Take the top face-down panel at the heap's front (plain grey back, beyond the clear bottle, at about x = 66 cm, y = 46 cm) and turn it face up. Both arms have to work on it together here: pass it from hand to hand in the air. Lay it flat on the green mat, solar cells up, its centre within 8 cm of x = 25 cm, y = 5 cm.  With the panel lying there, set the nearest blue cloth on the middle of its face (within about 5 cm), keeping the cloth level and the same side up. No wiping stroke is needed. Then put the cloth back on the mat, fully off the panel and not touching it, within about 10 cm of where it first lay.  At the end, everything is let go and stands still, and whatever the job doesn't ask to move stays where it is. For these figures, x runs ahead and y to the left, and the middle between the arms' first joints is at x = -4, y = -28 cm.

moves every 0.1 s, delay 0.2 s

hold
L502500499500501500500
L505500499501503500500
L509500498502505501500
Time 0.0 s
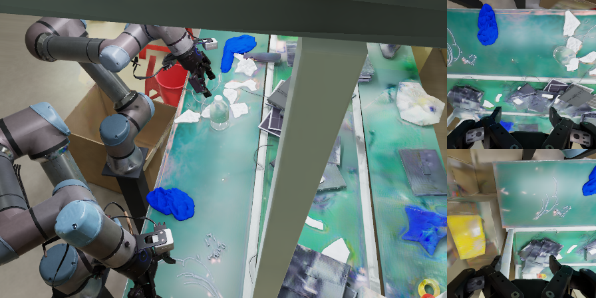C552 R466725326547588492517499599087 L490722489549587491514503599087

L513500498503507501500
L517500497503509501500
L522500497504511501500
L526501497504514501500
L531502497505516501500
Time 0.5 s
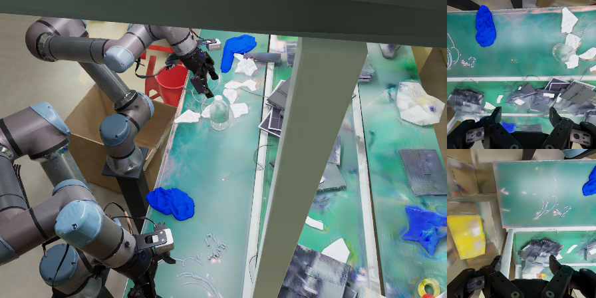C552 R466725326547588492517499599087 L493723489547588490521500598087

L535503498505518501500
L540505499505520501500
L544506501505521501500
L548509503505523500500
L552511506505524500500
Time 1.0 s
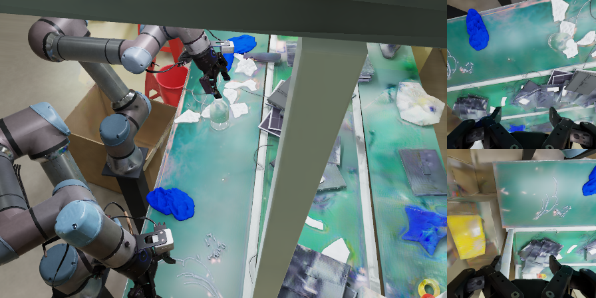C552 R466725326547588492517499599087 L503724488544589486538496592087

L556514510505525499500
L560516514505526498500
L563520519505527497500
L565523524504528496500
L567526529504529495500
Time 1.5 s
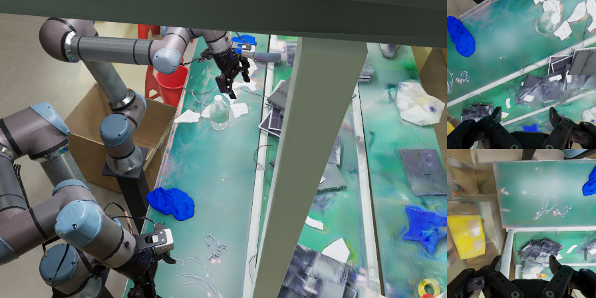C552 R466725326547588492517499599087 L519728491539590480560491579087

L568530535503530494500
L569534541503530492500
L569537547503530491500
L568541553502530489500
L566544559502530488500
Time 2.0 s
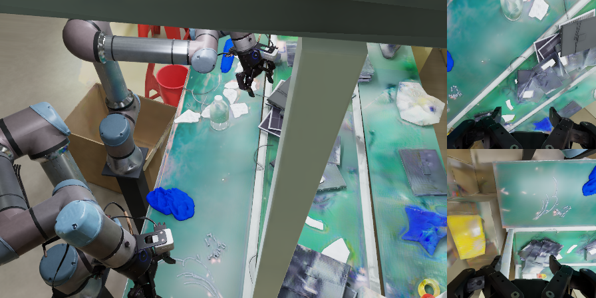C552 R466725326547588492517499599087 L539737501537589472581485557087

L563548564502530486500
L559551569502529485500
L555554574503528484500
L550556578503527482500
L545558581503526481500
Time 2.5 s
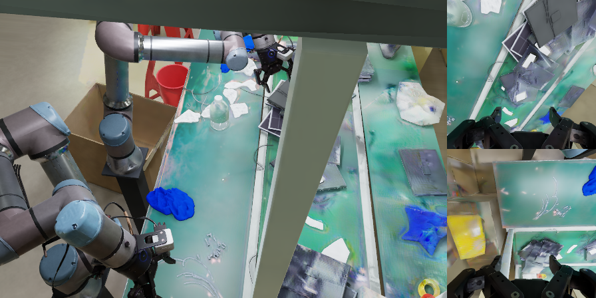C552 R466725326547588492517499599087 L557751520538585462591472529087

L539560583503525480500
L534561584504524480500
L528562585504523479500
L522562585505521479500
L517562584505520479500
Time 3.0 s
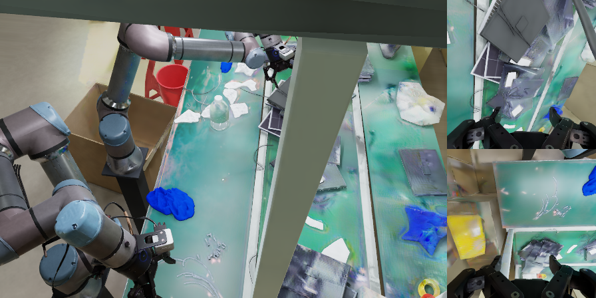C552 R466725326547588492517499599087 L569768544543578455589454503087

L512561582505518479500
L507559579505517479500
L503557575506516480500
L499555571506514480500
L496552566506513481500
